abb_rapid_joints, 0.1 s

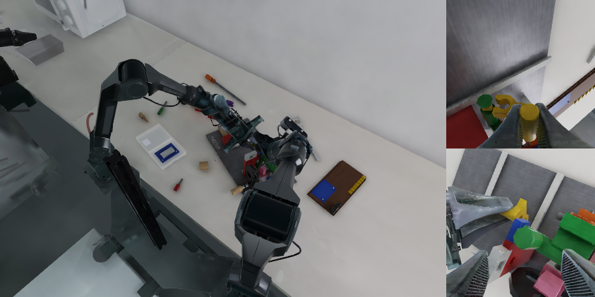R joints 18 93 -59 32 41 -5, 329 -114 155, 29 44 -85, 13 -90 -42, 59. L joints -29 117 -71 -63 23 -42, 370 -38 81, 28 -61 -74, 80 -28 53, 12. Camera -153 -356 907, 44 39 -81, 67 -75 0
T_ROB_R: MoveAbsJ [17.8,93.3,-59.2,32.2,41.4,-4.8], vmax, fine, tool0;
T_ROB_R: g_MoveTo 59.0;
T_ROB_L: MoveAbsJ [-29.3,117.3,-71.5,-63.0,23.4,-41.6], vmax, fine, tool0;
T_ROB_L: g_MoveTo 12.5;

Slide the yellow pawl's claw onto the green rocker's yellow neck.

T_ROB_R: g_MoveTo 59.8;
T_ROB_L: MoveAbsJ [-29.7,117.0,-69.8,-65.4,22.6,-38.3], vmax, fine, tool0;
T_ROB_L: g_MoveTo 0.0;
